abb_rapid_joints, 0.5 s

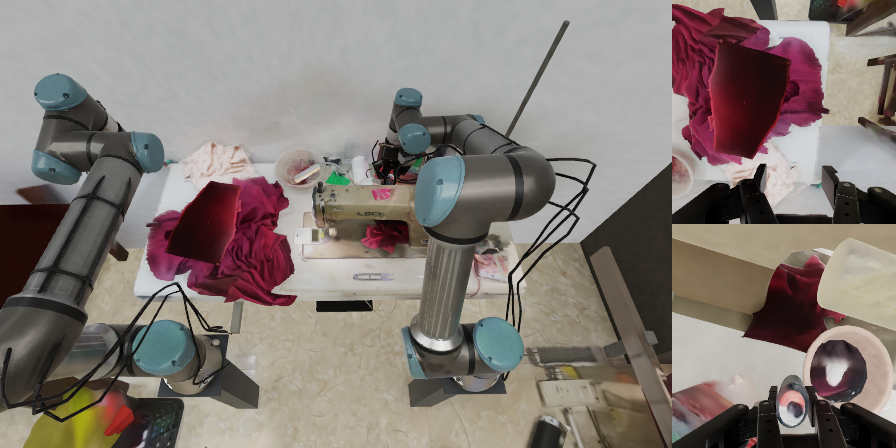R joints 93 -65 95 -110 -85 -13, 563 -190 77, -18 8 -98, -26 96 13, 32. L joints 89 -106 111 -109 -90 -1, 441 498 310, 24 0 -97, 0 100 0, 60. Camera -200 -9 1072, 52 0 -86, -1 -100 0
T_ROB_R: MoveAbsJ [92.7,-64.6,95.1,-110.4,-84.7,-13.3], vmax, fine, tool0;
T_ROB_R: g_MoveTo 32.0;
T_ROB_L: MoveAbsJ [88.8,-105.6,110.9,-109.3,-89.7,-1.3], vmax, fine, tool0;
T_ROB_L: g_MoveTo 59.6;

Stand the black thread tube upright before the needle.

T_ROB_R: MoveAbsJ [91.7,-67.2,90.4,-102.7,-84.9,-14.3], vmax, fine, tool0;
T_ROB_R: g_MoveTo 0.0;
T_ROB_L: g_MoveTo 59.8;
